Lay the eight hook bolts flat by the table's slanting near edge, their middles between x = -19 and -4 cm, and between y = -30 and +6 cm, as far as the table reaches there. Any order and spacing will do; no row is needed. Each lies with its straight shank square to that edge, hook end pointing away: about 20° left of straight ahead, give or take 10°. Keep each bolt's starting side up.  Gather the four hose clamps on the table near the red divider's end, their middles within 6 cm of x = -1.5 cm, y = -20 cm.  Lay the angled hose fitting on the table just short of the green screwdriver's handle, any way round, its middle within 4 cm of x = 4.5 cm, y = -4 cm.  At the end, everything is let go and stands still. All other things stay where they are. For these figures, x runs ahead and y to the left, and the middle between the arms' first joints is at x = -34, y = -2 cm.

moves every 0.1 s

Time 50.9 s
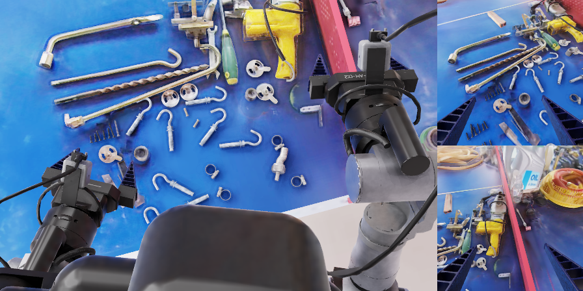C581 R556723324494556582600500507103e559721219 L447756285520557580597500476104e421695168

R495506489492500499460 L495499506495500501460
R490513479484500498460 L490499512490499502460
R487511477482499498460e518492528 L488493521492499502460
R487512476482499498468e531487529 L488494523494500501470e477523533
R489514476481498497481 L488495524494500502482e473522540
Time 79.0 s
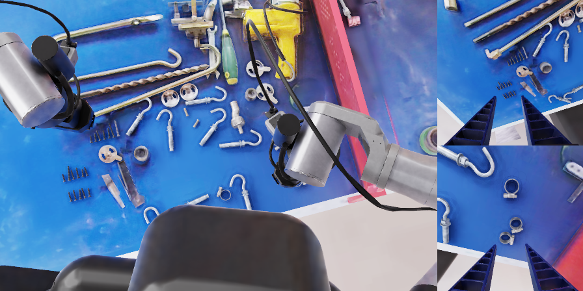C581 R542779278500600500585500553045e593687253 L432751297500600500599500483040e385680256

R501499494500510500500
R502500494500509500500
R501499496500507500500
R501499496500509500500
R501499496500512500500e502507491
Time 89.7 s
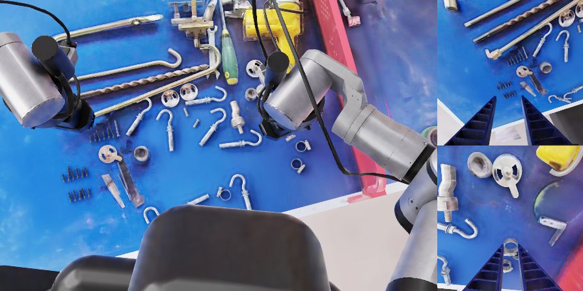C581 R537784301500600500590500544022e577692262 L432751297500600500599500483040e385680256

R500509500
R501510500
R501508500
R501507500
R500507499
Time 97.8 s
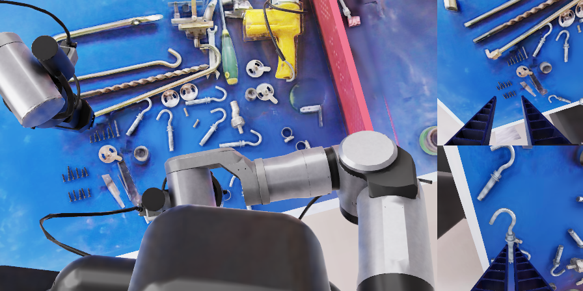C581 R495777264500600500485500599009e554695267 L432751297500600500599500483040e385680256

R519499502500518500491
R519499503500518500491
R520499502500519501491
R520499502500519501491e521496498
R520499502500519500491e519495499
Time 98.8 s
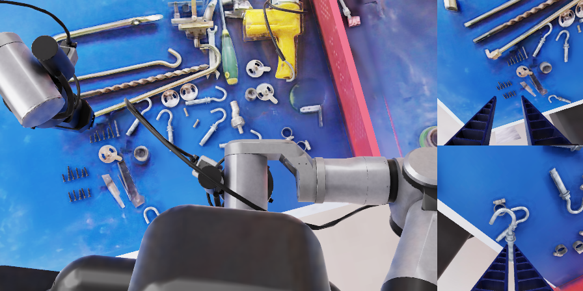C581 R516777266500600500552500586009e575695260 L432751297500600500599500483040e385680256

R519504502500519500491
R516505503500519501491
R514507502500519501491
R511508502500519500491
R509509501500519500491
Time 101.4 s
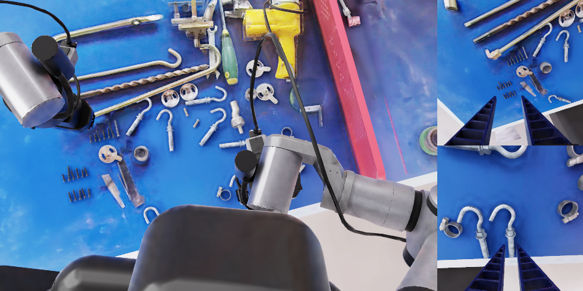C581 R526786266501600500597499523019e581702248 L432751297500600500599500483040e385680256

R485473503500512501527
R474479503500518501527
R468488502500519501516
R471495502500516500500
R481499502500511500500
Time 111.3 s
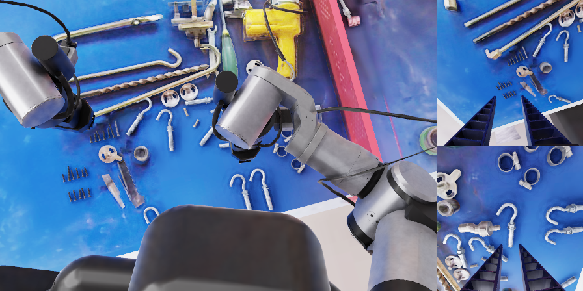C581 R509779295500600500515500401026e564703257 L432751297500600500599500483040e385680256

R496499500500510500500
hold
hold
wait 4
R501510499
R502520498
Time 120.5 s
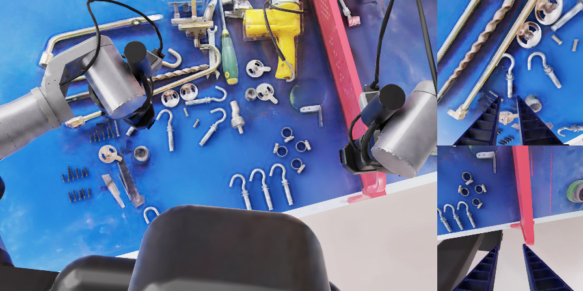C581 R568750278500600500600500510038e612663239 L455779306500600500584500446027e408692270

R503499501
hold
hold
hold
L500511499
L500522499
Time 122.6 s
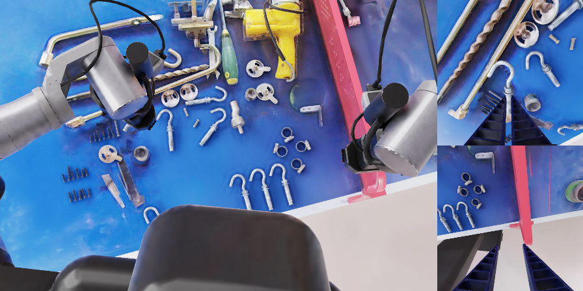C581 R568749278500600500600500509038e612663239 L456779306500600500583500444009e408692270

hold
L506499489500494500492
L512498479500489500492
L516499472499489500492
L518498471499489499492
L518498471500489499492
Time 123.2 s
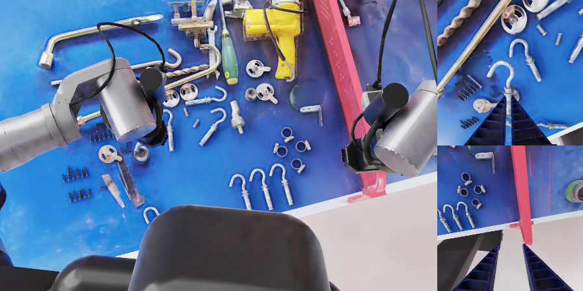C581 R568749278500600500600500509038e612663239 L461778295500600500592500462009e407695267

L517499471500489500492
L518499470500489500492
L518499470500489500492
L518498470499489499492
L517498470499489499492
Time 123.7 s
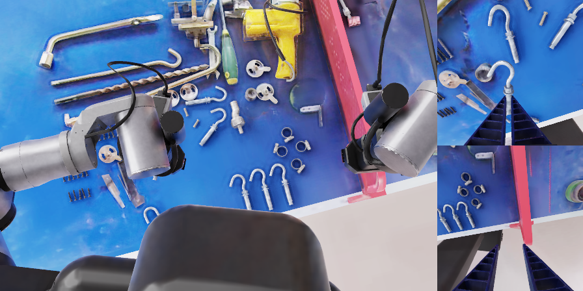C581 R568749278500600500600500509038e612663239 L470777280500600500599500483009e410701263

L517499470500489500492
L517499470500489500492e508506498
L517499470499489500492e508504500
L517499472500489500492
L518503471500489499492
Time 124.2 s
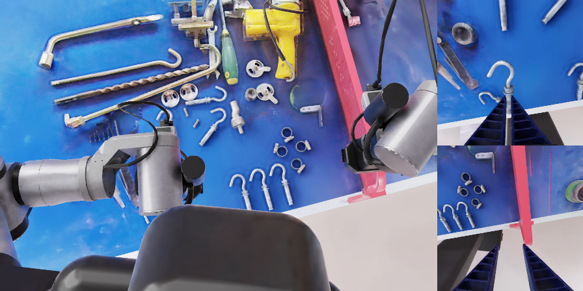C581 R568749278500600500600500509038e612663239 L478777266500600501600500506009e414706260

L517507470499489499492
L509505482499494500492e506500504
L506509487500494500492e504497507
L505513491501493501492
L507514486499493500492
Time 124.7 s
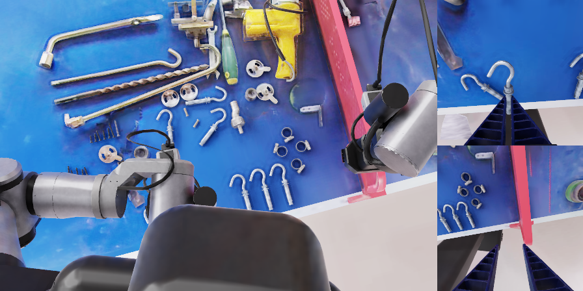C581 R568749278500600500600500509038e612663239 L482782257500600500598500520009e417708258

L504508492499496500492
L501508496500498500492e501498504
L501510499e501497506
L498510500500499501492
L499508500
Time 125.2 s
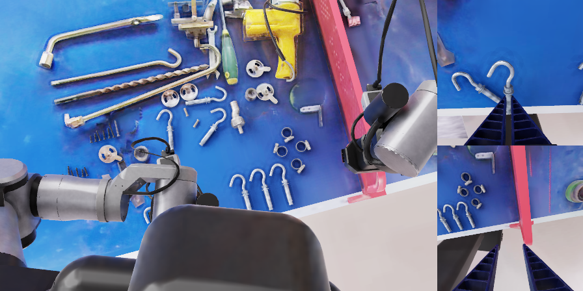C581 R568749278500600500600500509038e612663239 L483786256500600500597500524009e418709258

L501507499500498500492
L501507498
L500506498
L500506499500499500492e500498503
L500505499e500498504
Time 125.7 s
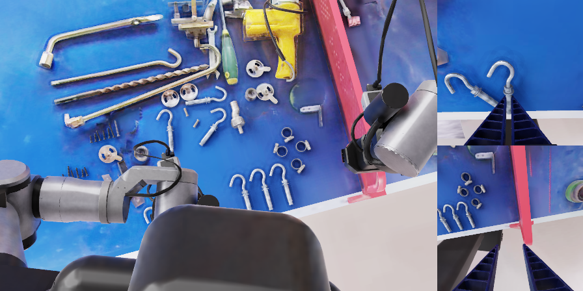C581 R568749278500600500600500509038e612663239 L483789255500600500597500526009e419709258

L499503501
hold
hold
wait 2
L500500500500499500514
L500500500500499500511
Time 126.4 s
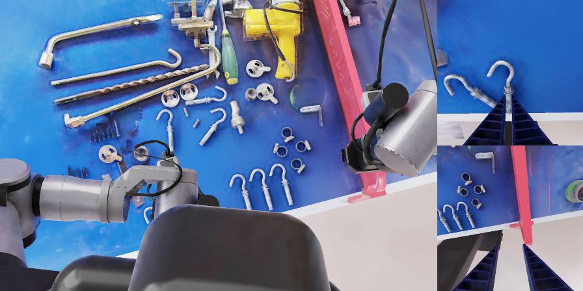C581 R568749278500600500600500509038e612663239 L483790255500600500597500526015e419709258

L500499500500500500508
hold
L500488500500497500500
L499477500500494500500
L497477500500489499507
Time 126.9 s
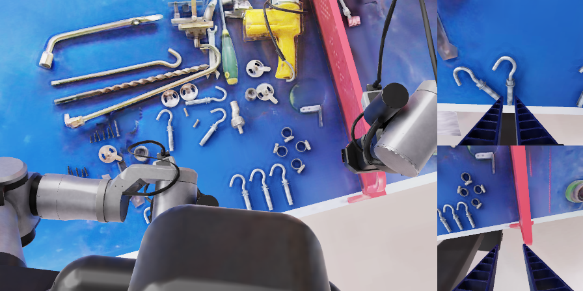C581 R568749278500600500600500509038e612663239 L483784255500600500594500533020e418708259

L494482498500484499507
L491488495500481500500e489496498
L491493495500482500500e489495499
L493497497500491500500
L495499497500490500500
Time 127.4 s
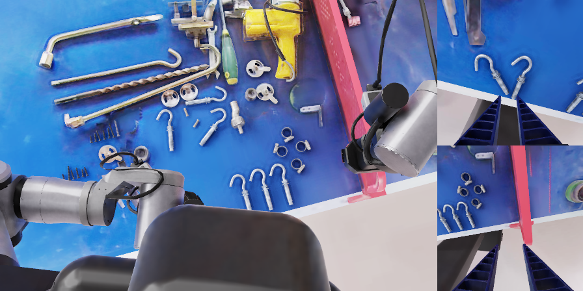C581 R568749278500600500600500509038e612663239 L479780254500600500582500557025e413707257

L495499498500486500500
L494499497500489500500
L495499498500488500500e493496500
L495500498500485500500e493496500
L496500499500490500500
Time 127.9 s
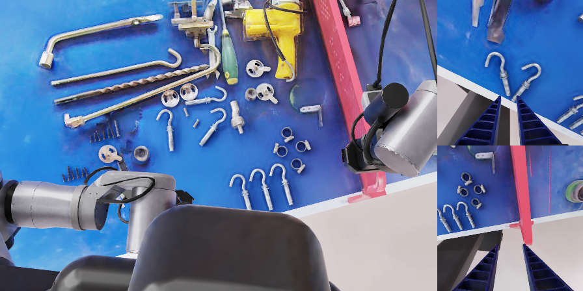C581 R568749278500600500600500509038e612663239 L476780253499600500566500575025e410707255

L496500497500488499500
L496500498500483499500
L497501498500489500500
L499500500e500499502
Le500498504
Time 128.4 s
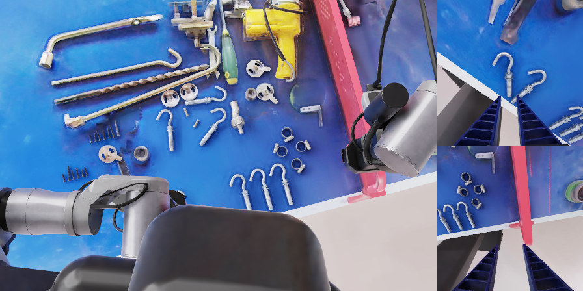C581 R568749278500600500600500509038e612663239 L475780252500600500553500585025e408707253

hold
hold
hold
L500510500
L499521500
L498523499
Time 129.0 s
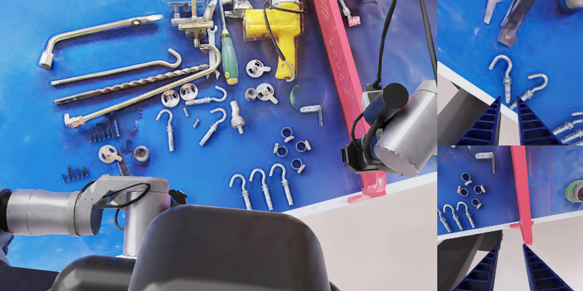C581 R568749278500600500600500509038e612663239 L475785253500600501553499585025e408708252

L499519499
L500513499
L500509499
L500505499499501500474
L500502499499501500474
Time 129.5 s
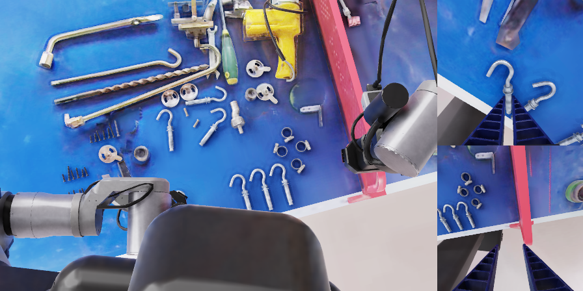C581 R568749278500600500600500509038e612663239 L475790253500600500553500585011e408708251

L500500499500500500488
L500500500500500500492
L500492500500500500492
L500484500500500500492
L501474502
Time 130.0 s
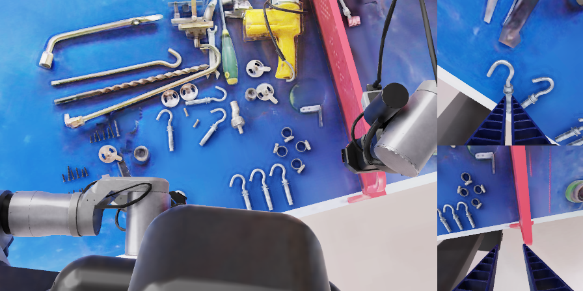C581 R568749278500600500600500509038e612663239 L474785252500600499554501584009e408708252

L501467502
L502479502
L502493502
hold
hold
L510499504500507500492
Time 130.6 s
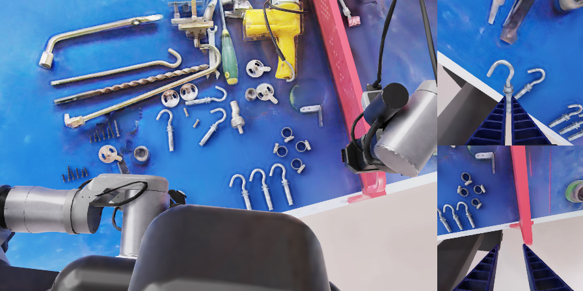C581 R568749278500600500600500509038e612663239 L475779252500600500555500583009e409707255

L520499507500515500492
L527500510500518500492
L526502510500518500492
L525504510501518500492e527493524
L523507509501518500492e526492523
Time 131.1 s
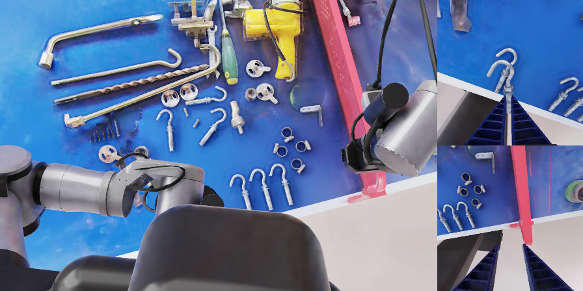C581 R568749278500600500600500509038e612663239 L488779256500600499579500562009e421706263

L518509508501519501492
L514511506500518501492
L507507503500510500492
L503508502500510500492
L503510501500515500492
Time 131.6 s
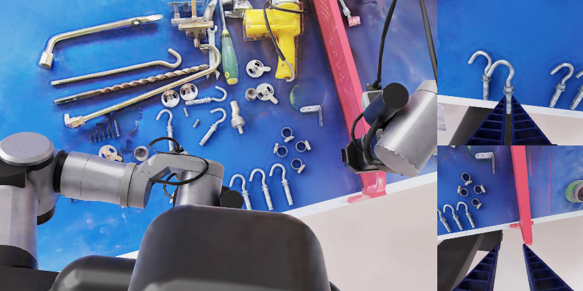C581 R568749278500600500600500509038e612663239 L493784258500600500592500539009e428704268

L503507501500511500492
L501506500500505500492
L501507500500503500492
L501508500500503500492
L501507499
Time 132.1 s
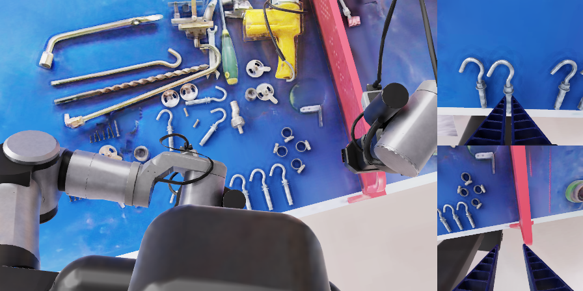C581 R568749278500600500600500509038e612663239 L494787258500600500595500530009e430704268

L500506499500503500492
L500506499500503500492
L500506500500502500492
L501504499
L501502499
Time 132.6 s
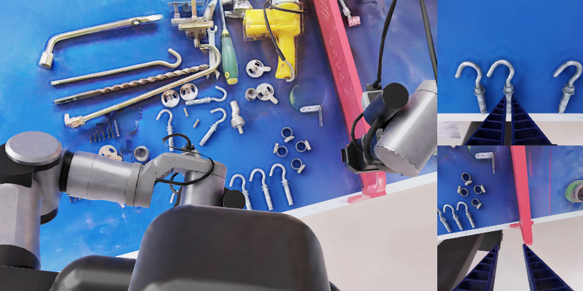C581 R568749278500600500600500509038e612663239 L494789258500600500596500527009e430704268

hold
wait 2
L501500499500501500514
L500500499500501500511
L500500500500500500508
L500499500
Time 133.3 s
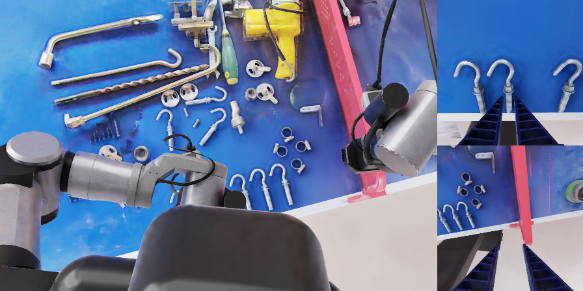C581 R568749278500600500600500509038e612663239 L494789258500600500596500527019e430704269

L500487501500503500500
L499475501500506500500
L500471513502512500507
L499474520502517500507
L498482530502518500500
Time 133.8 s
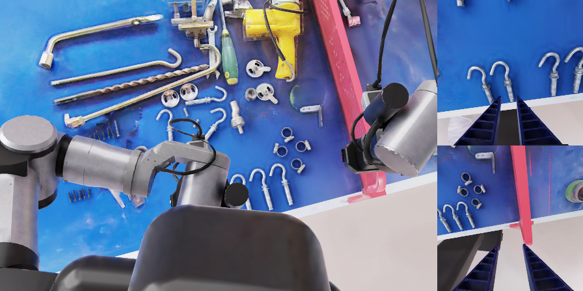C581 R568749278500600500600500509038e612663239 L493779263500600500600500506026e430698274

L497489534502518500500
L497496537502517500500
L497499536502517500500
L496501536502517500500
L496501536502517500500e499493504
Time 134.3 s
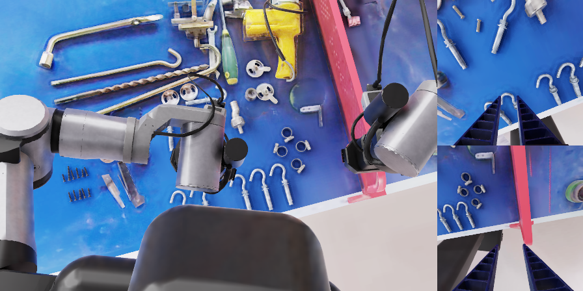C581 R568749278500600500600500509038e612663239 L493777280501600503596500472026e430690280

L496502536501517500500e500494503
L497502535501517499500
L496501537502517499500
L495501536502517500500
L496501536501517500500
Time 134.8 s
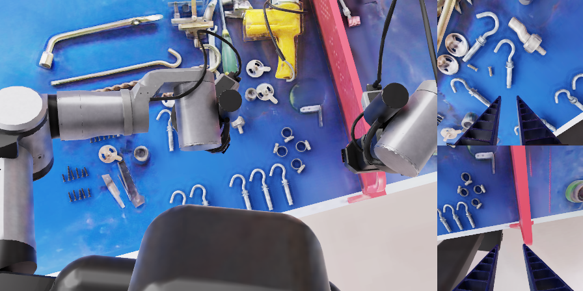C581 R568749278500600500600500509038e612663239 L491779297503600504581500441026e431687282

L496502535501517500500
L497501532502517499500
L497501527501516499500
L498501515500509500500
L499500513501510500500
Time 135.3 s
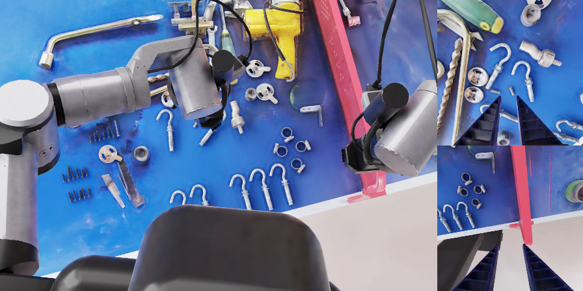C581 R568749278500600500600500509038e612663239 L490779310506600504562500421026e434684283

L500500513501515499500
L499500512501510500500e502503499
L499501509500510500500e502503499
L500501507500512499500
L499500509501510499500
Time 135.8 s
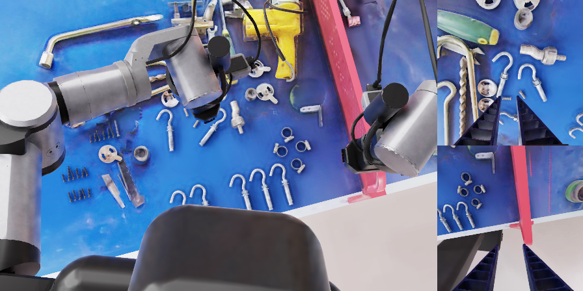C581 R568749278500600500600500509038e612663239 L490780315508600503542500409026e436684283

L499499507500510499500
L499500507500511499500
L499500507501511499500
L500500506501514499500
L499500506500518499500
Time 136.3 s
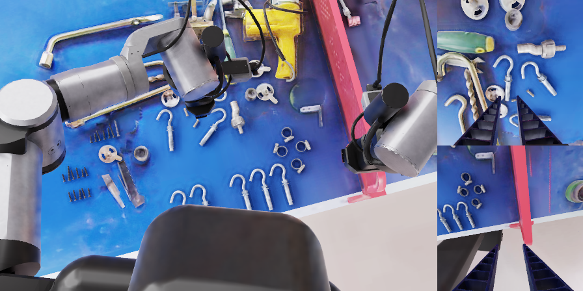C581 R568749278500600500600500509038e612663239 L490780318510599502518500402026e436684284

L499499504500510500500
L500499502
hold
hold
hold
L508509501
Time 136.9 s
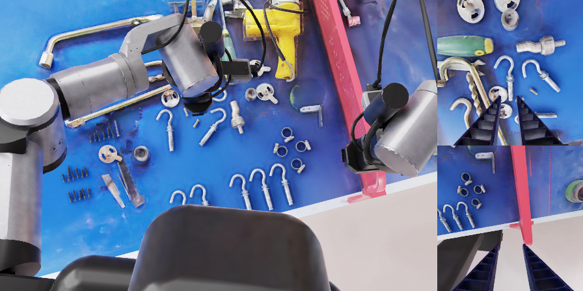C581 R568749278500600500600500509038e612663239 L491780318510599501514500401026e437684284

L516518501
L513520500
L504520501500498500500
L500516501
L500511499
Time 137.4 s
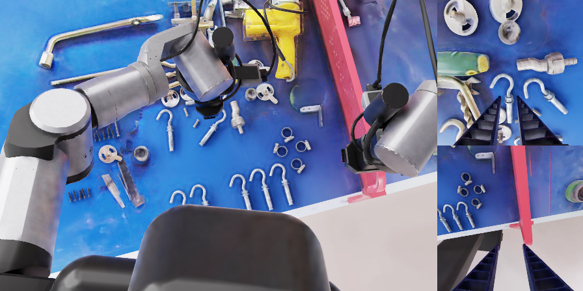C581 R568749278500600500600500509038e612663239 L495789319510599501515500401026e446688281

L499505500500499500474
L500503500500499500474
L500501500500500500487
L500501499500500500487
L500493499500500500487
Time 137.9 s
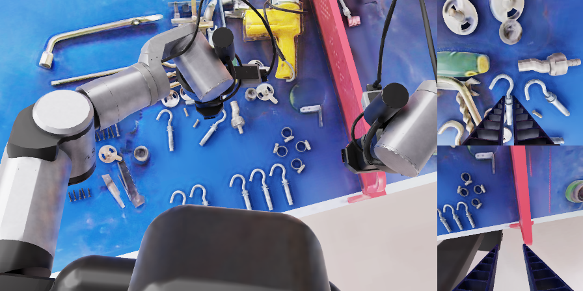C581 R568749278500600500600500509038e612663239 L495789318510599502515500401013e446688281

L500485499
L500474501
L501466501
L502477501
L503492501
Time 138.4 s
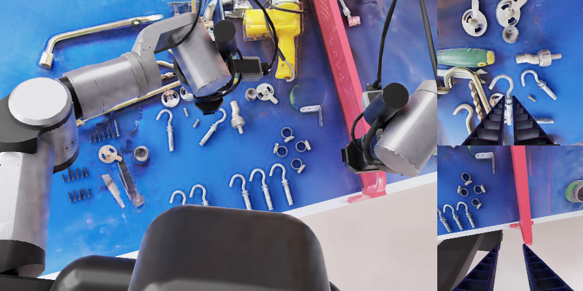C581 R568749278500600500600500509038e612663239 L495779319510599502515500401013e441683284

hold
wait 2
L502499489500491500490
L504499479500483500490
L504500472499482500490
L504500471499482500490
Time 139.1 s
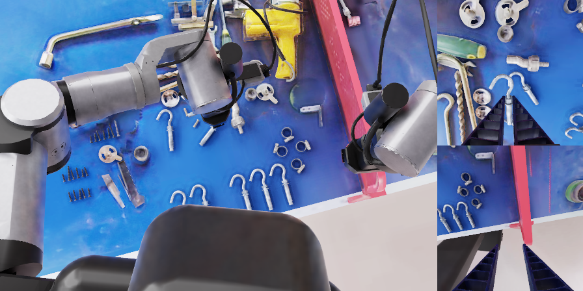C581 R568749278500600500600500509038e612663239 L497778311509599504539500408013e438684284

L505499471500482500490
L505499470500482500490
L505500470500482500490
L504500471500482500490
L504499470499482500490e496515491
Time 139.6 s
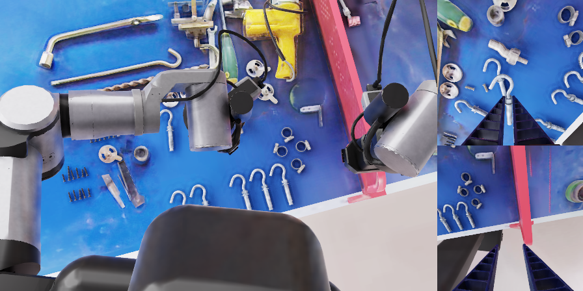C581 R568749278500600500600500509038e612663239 L498777297507599508569501428013e435688282

L505499470499482499490e498517490
L507499470499481499490
L507499470500481500490
L507499470500482499490
L506500470500482499490
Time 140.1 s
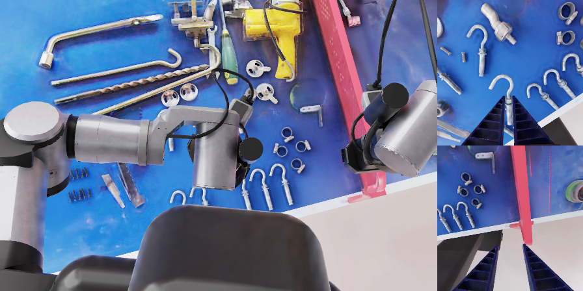C581 R568749278500600500600500509038e612663239 L501777282504599510590500457013e435695277

L505502471499481500490
L506503470499482500490
L504507473500482500490
L504510475500481500490
L502512481499481500490
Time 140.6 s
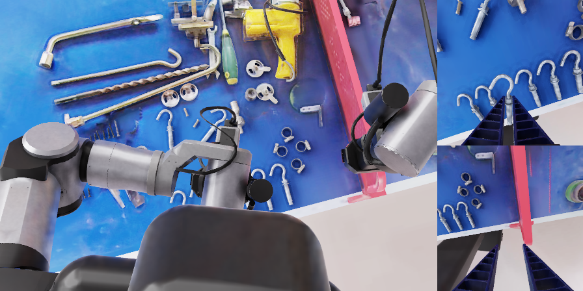C581 R568749278500600500600500509038e612663239 L503780270501599511600500491013e439702271

L502514485499481500490
L500514491500480500490
L500513494500482500490e503505494
L499508497499489500490e502499501
L500507499500495500490
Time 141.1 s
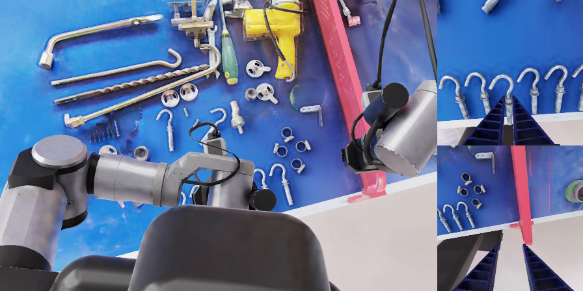C581 R568749278500600500600500509038e612663239 L503785266498599510598500519013e440706267

L500507501500497500490
L500507499500497500490
L500507499500497500490
L500507498500497500490e502497503
L499507499e501497504
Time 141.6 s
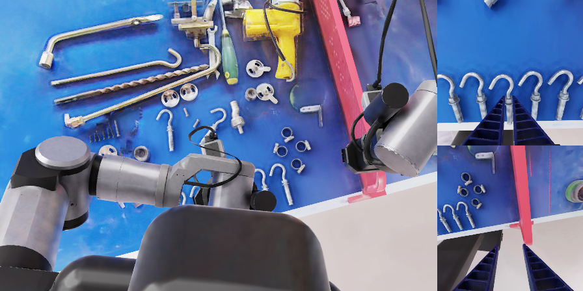C581 R568749278500600500600500509038e612663239 L503788266498599510597500525013e441706267

L499506501500498500490
L499504501
hold
hold
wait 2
L500500500500500500514
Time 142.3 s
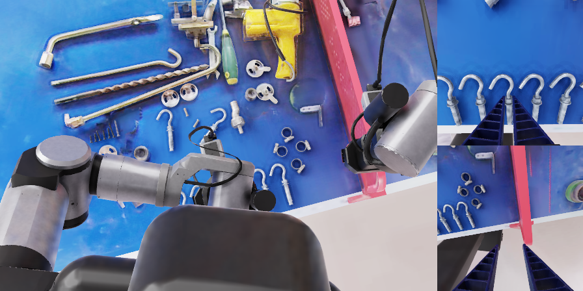C581 R568749278500600500600500509038e612663239 L503789266497599510597500526014e441706267

L500500500500500500511
L500500500500500500508
hold
L500487501500503500500
L500474501499506500500
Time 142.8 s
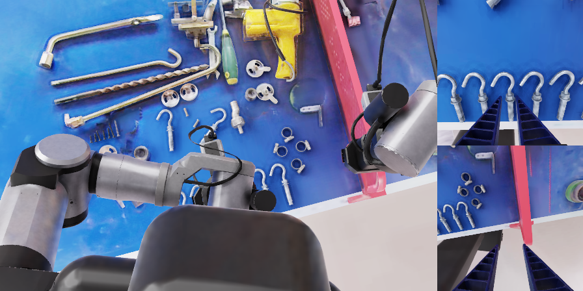C581 R568749278500600500600500509038e612663239 L503786266497600509597501524023e440705268

L498472514499513499500
L495477524499518499500e490475523
L492485533499518499500e490475521
L492492536499519500500
L490499537498518500500
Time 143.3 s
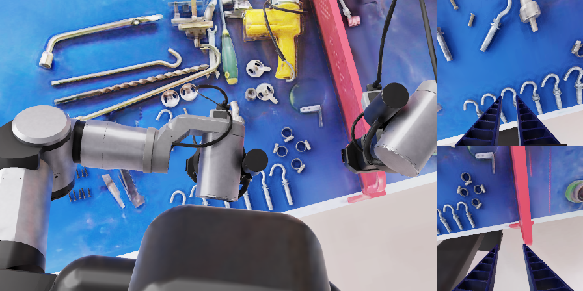C581 R568749278500600500600500509038e612663239 L500778279501600506600500490023e437695277

L491501536498518500500
L493501523500509501500
L495500520500509500500
L495501520499514500500
L493501521500510501500
